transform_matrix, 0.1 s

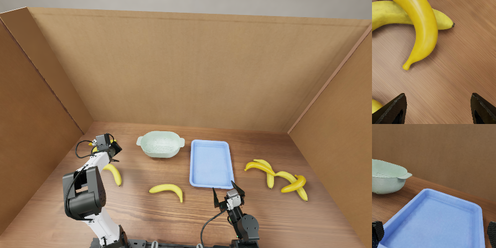R 234 -187 199, 94 33 0, 32 -93 17, 92. L 449 443 114, 60 32 -73, 67 -70 25, 58. Camera -49 -19 901, 69 3 -72, 6 -100 2
right matrix: -0.061 0.324 0.944 0.234 0.162 -0.930 0.330 -0.187 0.985 0.173 0.004 0.199; gripper: 0.092
left matrix: 0.436 0.667 0.605 0.449 0.636 -0.703 0.317 0.443 0.636 0.247 -0.731 0.114; gripper: 0.058

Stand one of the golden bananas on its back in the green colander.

left matrix: 0.388 0.736 0.554 0.481 0.686 -0.632 0.359 0.476 0.615 0.241 -0.751 0.117
